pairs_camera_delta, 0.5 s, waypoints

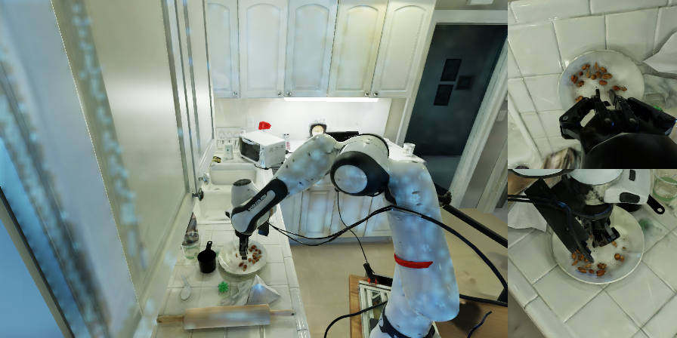R -38 362 1032, 1 91 41, -8 41 -91, 29. Camera 792, 0 -91 -41

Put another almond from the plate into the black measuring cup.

position x=+11 y=+9 z=+2 rotation rx=-0.1 ry=+0.1 rz=+1.0 grip=+1
